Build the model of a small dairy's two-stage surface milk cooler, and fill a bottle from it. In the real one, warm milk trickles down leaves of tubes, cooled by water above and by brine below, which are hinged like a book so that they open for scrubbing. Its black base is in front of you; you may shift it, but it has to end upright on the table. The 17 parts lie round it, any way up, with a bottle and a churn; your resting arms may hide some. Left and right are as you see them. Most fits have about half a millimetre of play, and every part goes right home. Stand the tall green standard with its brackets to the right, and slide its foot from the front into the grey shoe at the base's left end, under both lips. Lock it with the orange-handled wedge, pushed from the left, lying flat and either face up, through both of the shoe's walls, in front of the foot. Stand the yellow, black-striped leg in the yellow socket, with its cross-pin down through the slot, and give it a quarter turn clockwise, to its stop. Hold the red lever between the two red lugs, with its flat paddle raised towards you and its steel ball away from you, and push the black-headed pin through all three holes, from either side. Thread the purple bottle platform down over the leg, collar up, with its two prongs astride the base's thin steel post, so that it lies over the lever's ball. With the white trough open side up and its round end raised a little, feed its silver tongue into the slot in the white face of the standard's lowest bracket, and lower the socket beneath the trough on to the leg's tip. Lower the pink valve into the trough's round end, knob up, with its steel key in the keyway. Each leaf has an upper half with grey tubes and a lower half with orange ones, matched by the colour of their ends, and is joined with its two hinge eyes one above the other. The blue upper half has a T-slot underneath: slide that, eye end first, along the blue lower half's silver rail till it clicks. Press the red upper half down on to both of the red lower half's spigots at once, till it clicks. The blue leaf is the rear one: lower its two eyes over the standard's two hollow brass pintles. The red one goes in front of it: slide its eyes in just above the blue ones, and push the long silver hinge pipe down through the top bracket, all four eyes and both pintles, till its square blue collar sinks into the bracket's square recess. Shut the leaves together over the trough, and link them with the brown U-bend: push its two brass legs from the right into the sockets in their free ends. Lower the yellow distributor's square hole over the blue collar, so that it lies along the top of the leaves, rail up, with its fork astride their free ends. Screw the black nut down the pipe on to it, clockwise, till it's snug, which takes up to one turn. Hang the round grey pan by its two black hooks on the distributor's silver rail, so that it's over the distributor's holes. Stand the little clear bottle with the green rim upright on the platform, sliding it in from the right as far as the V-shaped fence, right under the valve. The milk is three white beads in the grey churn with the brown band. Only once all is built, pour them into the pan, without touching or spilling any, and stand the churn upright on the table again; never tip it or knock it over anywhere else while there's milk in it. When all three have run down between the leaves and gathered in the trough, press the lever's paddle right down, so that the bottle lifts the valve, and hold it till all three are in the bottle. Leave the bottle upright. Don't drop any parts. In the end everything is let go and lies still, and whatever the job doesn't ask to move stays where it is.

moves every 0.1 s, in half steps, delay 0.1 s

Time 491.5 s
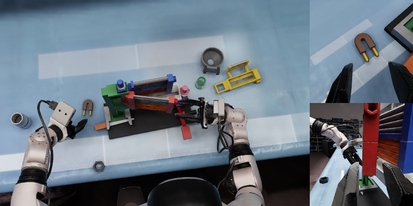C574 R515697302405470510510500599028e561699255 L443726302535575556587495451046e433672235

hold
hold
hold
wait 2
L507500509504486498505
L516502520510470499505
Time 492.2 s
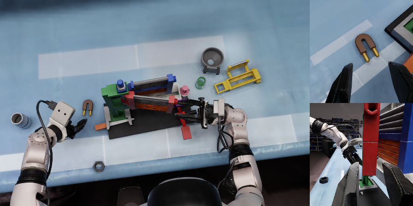C574 R515697302405470510510500599028e561699255 L443725303535575557588495453047e433672234

L518500518508476497500
L521496514508474497517
L515496512508466499517
L518498504506458499524
L514498500504456500516
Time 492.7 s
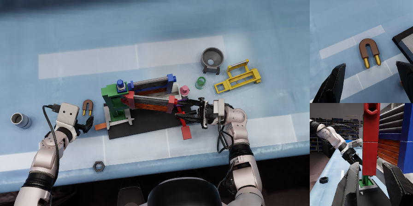C574 R515697302405470510510500599028e561699255 L445726305519571567597498475070e433675232

L510502501502470500509
L509506507500484500500
L505510511500492502500
L505514513500494502500
L501518510500494502500
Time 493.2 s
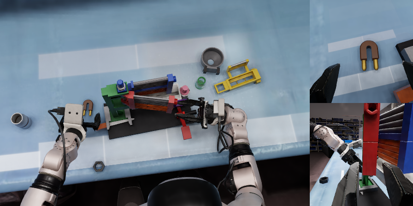C574 R515697302405470510510500599028e561699255 L446727306506571570600499493082e434678231

L501512506
L500506504
L502502504
L502502502
L504502502
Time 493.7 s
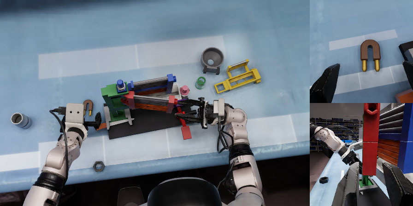C574 R515697302405470510510500599028e561699255 L446729306504571570600499496082e435679232

L504500502
hold
hold
hold
L501510512500500500466
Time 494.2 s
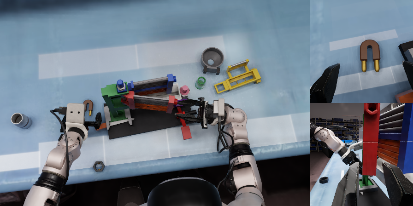C574 R515697302405470510510500599028e561699255 L446729307504571570600499495082e435680233

L502518520500500500466
L496522520498498500480
L493520513
L495518511
L497516510
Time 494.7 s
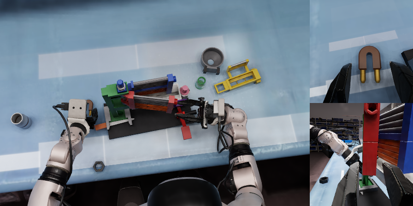C574 R515697302405470510510500599028e561699255 L447732311504571570600499496049e437682236

L497514510
L497514510
L497514510
L497510506
L498504502
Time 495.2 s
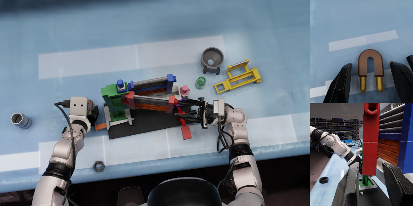C574 R515697302405470510510500599028e561699255 L447734313504571570600499496049e439684238

L498504498
L500504496
L500504496
L500504498
L500504496
L500504496
L500504498
L500504498
L500504498
L500504498
hold
L500504498500500500460
L500502498500500500460
L506502497500502498465
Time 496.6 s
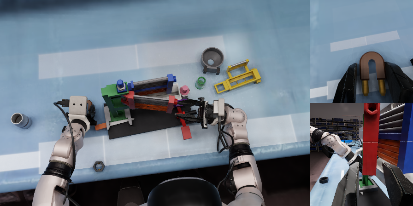C574 R515697302405470510510500599028e561699255 L446734314502571571600500497033e439684239

L504502496498502498468
L504502496498502500468
L502502496498502500468
hold
hold
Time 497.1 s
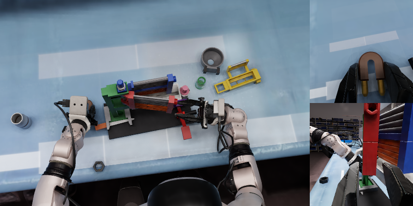C574 R515697302405470510510500599028e561699255 L447734314503571571600499496032e439684239

hold
hold
R505494494515498494500 L500476498
R509488491528498487500 L502452498
R511484487540498480500 L515432492503510488490
R509482487543496478500 L523416490510518479490
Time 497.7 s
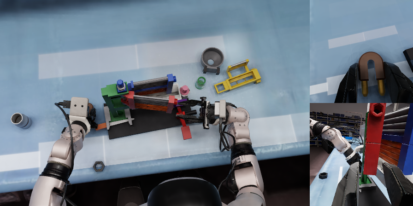C574 R516697302404474507510491599028e562698255 L448732311506574567600499493032e437682237

R510482485545496479500 L532424483511524471490
R509482487545496479500e534478506 L540436482512528467490
R509482487545496479507e538474506 L540444482512528465490
R505482487542496480507 L538446484514528465490
R500482484542496482509 L538448482514528467490
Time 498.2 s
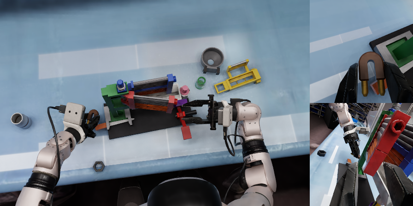C574 R519694299400491498502458591033e569694256 L455723302535570562594477474032e433675231

R500486486544496481505 L538448482515530469490
R498490486543496478507 L542448480515532469490
R495494487543498478505e526478501 L547448479517532472490
R493494487542498480507e526476501 L553448478519530478490
R488500485538496482505 L561446478520530484490
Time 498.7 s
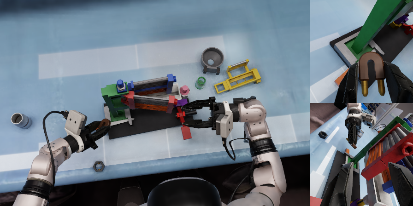C574 R519691296400508495491432573044e573691256 L465717293565555552576456452032e432672228

R485498488529496489500 L549452489519524490490e501506492
R489498493527498489506 L551456494519522494490e502508496
R489500493526500487505 L555456494520520498490
R489500493528500485500 L568452489522522498490
R483502492532500483505 L571452492524520501490
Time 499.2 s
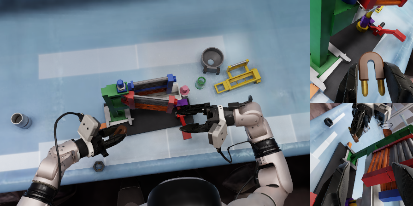C574 R515692292402520495480420556052e576689255 L479710287578546541561455435032e432673226

R481504492534500484505 L569454493524518503490
R485504494530500487500 L555462498520514502490
R483504494532500487500 L544470499518512502490
R479504494532502485500 L538474500516510502490
R483502494525502489500 L528476503514506502490
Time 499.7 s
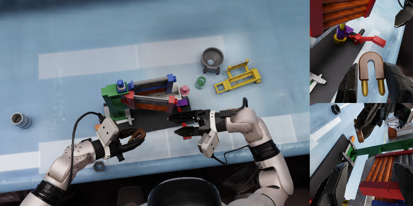C574 R511693289405532499469412536056e576689254 L492704284583543535552463423032e432674228

R484502496525502489500 L513482505510502501490
R484504496525502491500 L505486511508498499490
R484504496525502491500 L501486512508498499490
R488502499519502492500 L501486512508498499490
R490500501515502494500 L501486512508498499490
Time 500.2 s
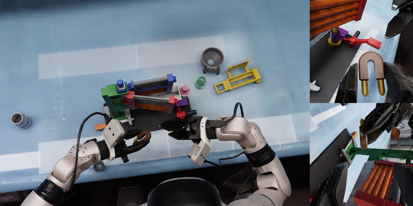C574 R507695287409541505461410518056e575691253 L494703283584543534550465421032e433674229

R490500499515502494500 L501486512508498499490
R488502499517500494500 L499488510506498499490
R486504496517500492500 L499492508
R490502499511500495500 L499494506
R496500502 L500496504
